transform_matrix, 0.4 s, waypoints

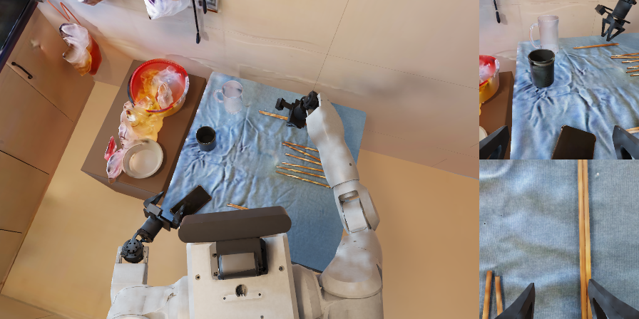R 655 -262 65, 14 31 -94, 92 -40 0, 47. L 332 219 196, 78 -56 -28, -59 -81 0, 88. Camera 78 -6 1330, 32 -2 -95, -10 -99 -1
right matrix: 0.378 0.915 0.138 0.655 0.862 -0.403 0.308 -0.262 0.338 0.003 -0.941 0.065; gripper: 0.047
left matrix: 0.225 -0.586 0.779 0.332 -0.159 -0.810 -0.564 0.219 0.961 0.003 -0.275 0.196; gripper: 0.088

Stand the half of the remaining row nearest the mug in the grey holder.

right matrix: 0.405 0.902 0.148 0.585 0.850 -0.431 0.302 -0.294 0.336 0.003 -0.942 0.071; gripper: 0.071
left matrix: 0.229 -0.585 0.778 0.334 -0.166 -0.811 -0.560 0.219 0.959 -0.001 -0.283 0.198; gripper: 0.090
